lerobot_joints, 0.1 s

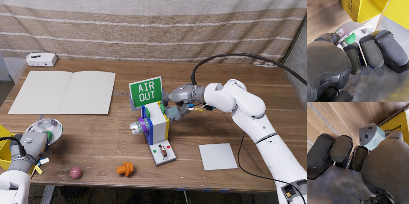R joints -31 -34 -22 -95 -43 23 48, 581 -95 126, -9 24 -97, -94 -33 0, 46, tips -17 -140 238, -16 -193 238, 4 -138 136, 28 -137 128, 36 -151 114. L joints 99 44 -4 -136 70 37 -18, 433 353 130, 33 17 -93, 84 41 37, 0, tips -47 162 214, -46 168 215, -24 140 124, -1 144 121, 16 150 113. Camera 27 -1 824, 66 -2 -75, -1 -100 1
{"right_j1.pos": -31.1, "right_j2.pos": -33.9, "right_j3.pos": -22.1, "right_j4.pos": -94.8, "right_j5.pos": -43.4, "right_j6.pos": 22.9, "right_j7.pos": 47.9, "right_grip.pos": 49, "right_thumb_x.pos": -16.6, "right_thumb_y.pos": -139.5, "right_thumb_z.pos": 237.6, "right_index_x.pos": -15.6, "right_index_y.pos": -193.1, "right_index_z.pos": 237.9, "right_middle_x.pos": 3.6, "right_middle_y.pos": -138.4, "right_middle_z.pos": 136.0, "right_ring_x.pos": 28.4, "right_ring_y.pos": -136.7, "right_ring_z.pos": 127.7, "right_little_x.pos": 36.3, "right_little_y.pos": -150.9, "right_little_z.pos": 114.0, "left_j1.pos": 99.0, "left_j2.pos": 44.2, "left_j3.pos": -3.5, "left_j4.pos": -136.5, "left_j5.pos": 70.1, "left_j6.pos": 37.0, "left_j7.pos": -17.5, "left_grip.pos": 0, "left_thumb_x.pos": -46.6, "left_thumb_y.pos": 162.2, "left_thumb_z.pos": 214.3, "left_index_x.pos": -46.1, "left_index_y.pos": 168.5, "left_index_z.pos": 214.8, "left_middle_x.pos": -24.2, "left_middle_y.pos": 140.3, "left_middle_z.pos": 124.5, "left_ring_x.pos": -0.6, "left_ring_y.pos": 143.8, "left_ring_z.pos": 121.0, "left_little_x.pos": 16.1, "left_little_y.pos": 150.3, "left_little_z.pos": 113.2}

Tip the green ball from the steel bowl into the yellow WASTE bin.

{"right_j1.pos": -31.1, "right_j2.pos": -33.9, "right_j3.pos": -22.1, "right_j4.pos": -94.8, "right_j5.pos": -43.4, "right_j6.pos": 22.9, "right_j7.pos": 47.9, "right_grip.pos": 0, "right_thumb_x.pos": -16.8, "right_thumb_y.pos": -138.7, "right_thumb_z.pos": 237.7, "right_index_x.pos": -15.5, "right_index_y.pos": -192.9, "right_index_z.pos": 237.9, "right_middle_x.pos": 3.6, "right_middle_y.pos": -138.4, "right_middle_z.pos": 136.0, "right_ring_x.pos": 28.4, "right_ring_y.pos": -136.7, "right_ring_z.pos": 127.7, "right_little_x.pos": 36.3, "right_little_y.pos": -150.9, "right_little_z.pos": 114.0, "left_j1.pos": 97.7, "left_j2.pos": 43.5, "left_j3.pos": -2.2, "left_j4.pos": -137.5, "left_j5.pos": 72.3, "left_j6.pos": 40.2, "left_j7.pos": -20.6, "left_grip.pos": 0, "left_thumb_x.pos": -46.6, "left_thumb_y.pos": 162.2, "left_thumb_z.pos": 214.3, "left_index_x.pos": -46.1, "left_index_y.pos": 168.4, "left_index_z.pos": 214.8, "left_middle_x.pos": -24.2, "left_middle_y.pos": 140.3, "left_middle_z.pos": 124.5, "left_ring_x.pos": -0.6, "left_ring_y.pos": 143.8, "left_ring_z.pos": 121.0, "left_little_x.pos": 16.0, "left_little_y.pos": 150.4, "left_little_z.pos": 113.2}
